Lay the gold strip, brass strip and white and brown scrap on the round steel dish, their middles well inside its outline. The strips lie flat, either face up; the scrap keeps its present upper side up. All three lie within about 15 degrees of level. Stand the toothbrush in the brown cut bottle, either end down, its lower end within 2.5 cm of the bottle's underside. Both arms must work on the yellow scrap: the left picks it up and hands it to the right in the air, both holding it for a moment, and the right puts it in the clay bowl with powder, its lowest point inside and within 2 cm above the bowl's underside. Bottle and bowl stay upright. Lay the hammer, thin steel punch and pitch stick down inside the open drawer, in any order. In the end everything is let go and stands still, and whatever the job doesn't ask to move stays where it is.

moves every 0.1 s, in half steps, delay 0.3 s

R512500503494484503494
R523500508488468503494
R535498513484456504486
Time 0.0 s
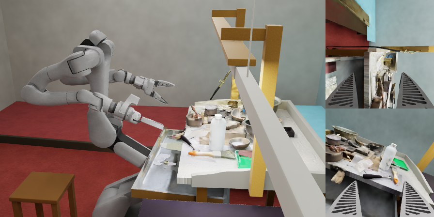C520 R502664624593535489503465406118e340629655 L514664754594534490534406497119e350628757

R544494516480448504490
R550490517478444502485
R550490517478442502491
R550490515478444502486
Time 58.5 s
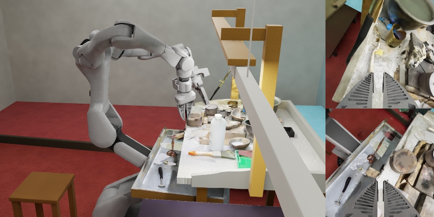C520 R530668658507595530590482538013e457557588 L571676747543588478516468407026e470593814

R461500450516550519500 L549466507525506493500
R470496463513538513500 L547474505528508495500
R481492474511530509500 L545480506528508495500
R493490491506516503500 L534476501518504494500
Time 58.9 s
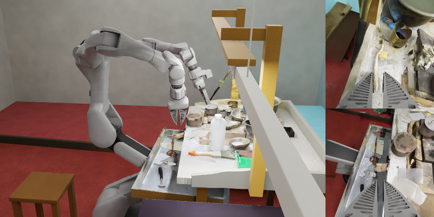C520 R521670646507593537600493499013e444564578 L574678749541591491513485402026e478582808

R502492500e491512495 L522476496506500495500e508476483
R504494504e498510498 L510488499
L504496500
hold
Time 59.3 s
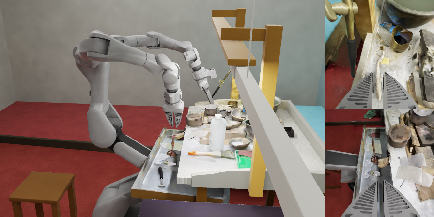C520 R517670642508591541598499482013e436568574 L580677751542591504509500400026e485573799

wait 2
L506512499
L510524499
L512532501500498500500
L510534503e510492483
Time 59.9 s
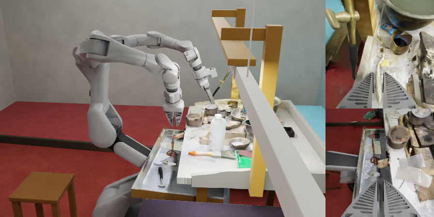C520 R517669642508591541598499482013e436569574 L581676751542591504509500400026e486572798

L506530503e508486483
L514508499
L510504497
L504506502
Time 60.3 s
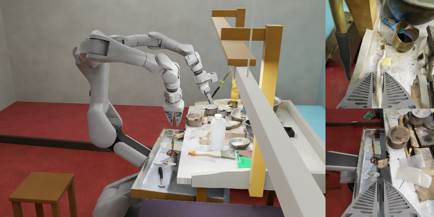C520 R517669642508591541598499482013e436569574 L582683751541591504511500401026e488573796

L502506504500500498474e501486494
L500504504500500498474e501486494
L500500500500500500489
L500500500500500500489
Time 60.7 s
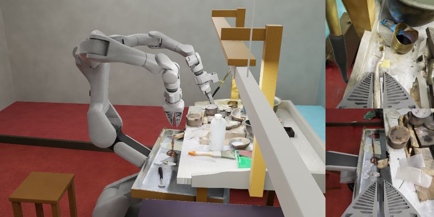C520 R517669642508591541598499482013e436569574 L583684751542591504511499401019e488572795

L498502500500500500489
hold
hold
hold
